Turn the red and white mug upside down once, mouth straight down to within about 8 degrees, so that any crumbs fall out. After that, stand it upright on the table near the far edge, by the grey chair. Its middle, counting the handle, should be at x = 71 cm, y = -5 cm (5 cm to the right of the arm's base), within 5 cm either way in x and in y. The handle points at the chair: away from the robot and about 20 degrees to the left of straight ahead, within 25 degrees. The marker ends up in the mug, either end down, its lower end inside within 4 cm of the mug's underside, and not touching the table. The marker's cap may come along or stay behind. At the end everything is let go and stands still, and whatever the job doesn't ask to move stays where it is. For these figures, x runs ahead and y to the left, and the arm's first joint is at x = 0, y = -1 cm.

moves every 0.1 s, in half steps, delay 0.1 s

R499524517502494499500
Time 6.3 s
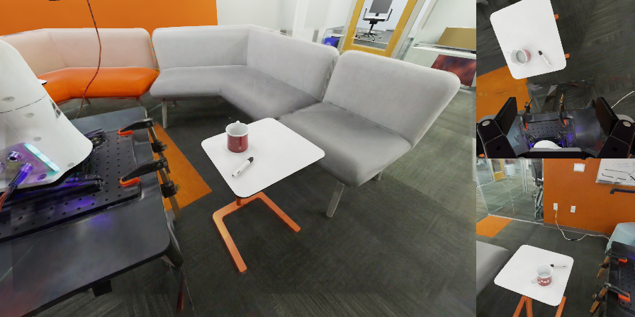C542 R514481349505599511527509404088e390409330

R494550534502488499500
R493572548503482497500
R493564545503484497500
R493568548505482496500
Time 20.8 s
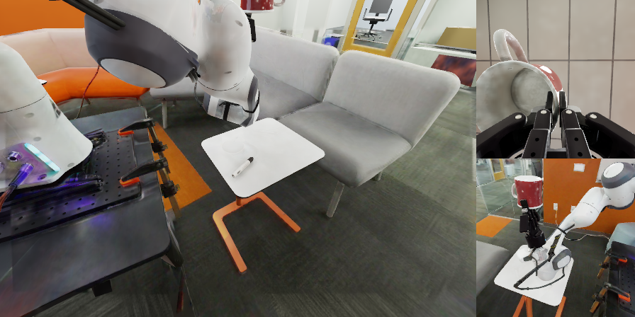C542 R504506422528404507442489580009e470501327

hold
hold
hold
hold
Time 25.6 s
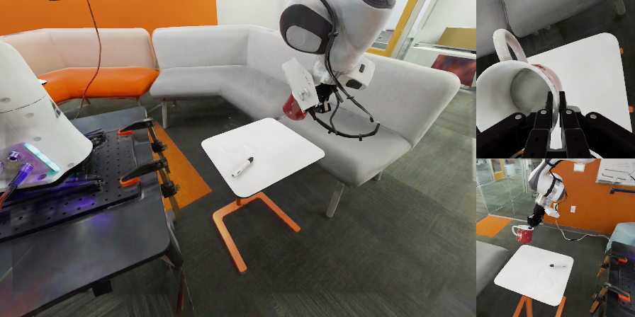C542 R554580395507587548532544416009e458450353

R511620473457502484492
R510604471464502486492
R505608478464502486492
R502604480466502487492
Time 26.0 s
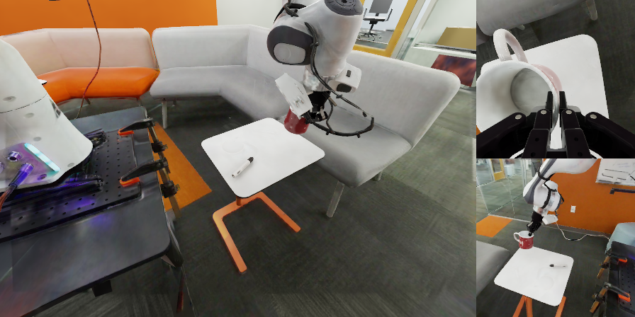C542 R555590394514593534535527410009e458455361

R502600477467502489492
R503594479470502489492
R503586482478502492492
R507576484486502496492
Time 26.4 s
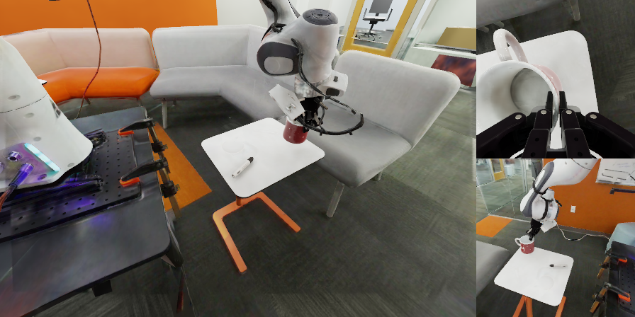C542 R554598393520596522535514407009e458459367

R507570484492500496492
R510564481493500498492
R509558482
R506558485
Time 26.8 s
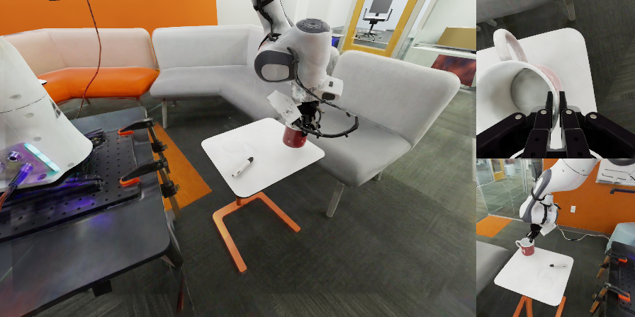C542 R555601393521596520535512407009e458462369

R506560485
R503564485
R503560485
R503556485
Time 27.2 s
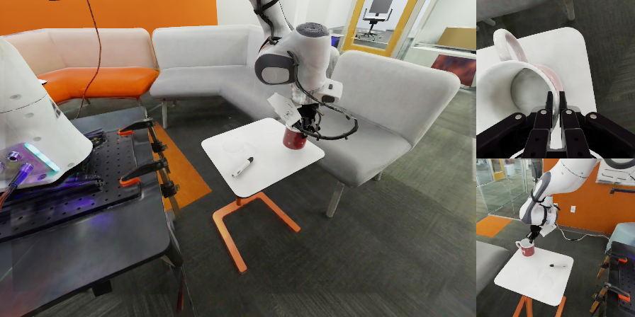C542 R555603393520596519535511407009e459464369

R504550486
R504546486
R502542490
R500532494
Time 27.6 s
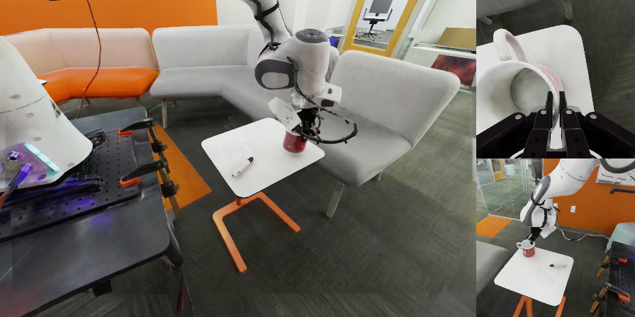C542 R555606391521596518535510407009e460467369

R500518500
R501502504
R500494506
R498490504
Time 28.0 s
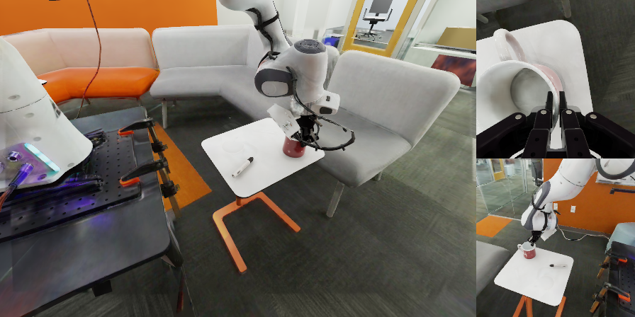C542 R556610391521596518535509407009e461470369

R496492501
R493494498
R493494498
R493494498
R493494498
R493496498
R493496498
R492496496
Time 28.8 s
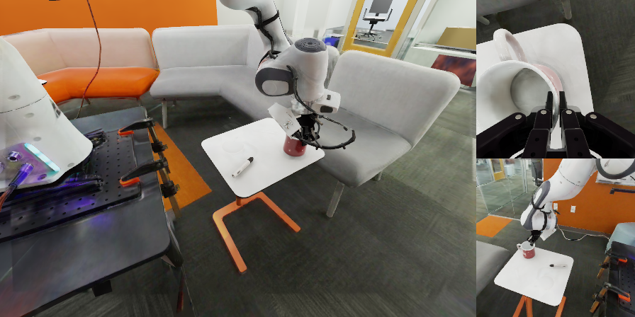C542 R556610391521596518535509407009e461470369

R493498498
R494498500
hold
hold
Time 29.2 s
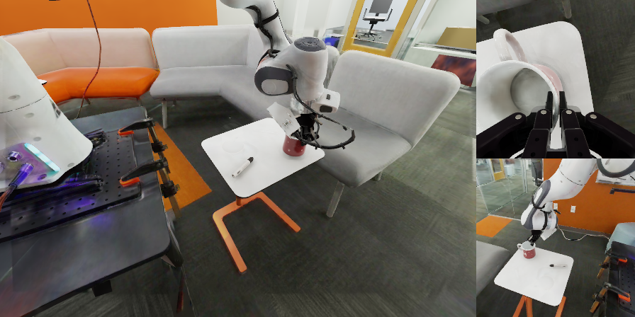C542 R555609391521596518535510407009e461469369

hold
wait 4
R502508499
R502514499
R502514499500500500540
